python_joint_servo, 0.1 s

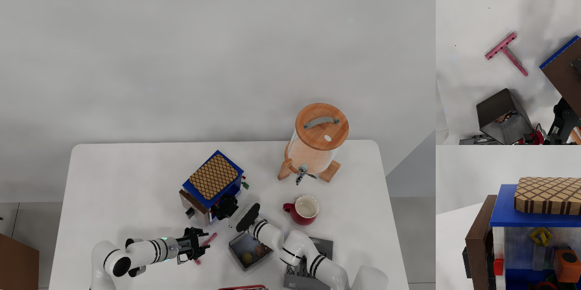R joints 28 113 -135 -63 14 3 22, 454 37 85, 63 60 -49, 70 -72 1, 30. L joints -13 -104 94 113 -64 -84 -118, 303 78 181, 25 -62 -74, 96 6 27, 28. Camera 55 46 1328, 44 -2 -90, -7 -100 -1
right.servo_j([0.497, 1.978, -2.364, -1.106, 0.240, 0.058, 0.383])
right.gripper.move(0.030)
left.servo_j([-0.220, -1.818, 1.634, 1.979, -1.115, -1.464, -2.053])
left.gripper.move(0.028)

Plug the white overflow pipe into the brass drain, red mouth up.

right.servo_j([0.497, 1.984, -2.364, -1.096, 0.237, 0.057, 0.380])
right.gripper.move(0.000)
left.gripper.move(0.029)
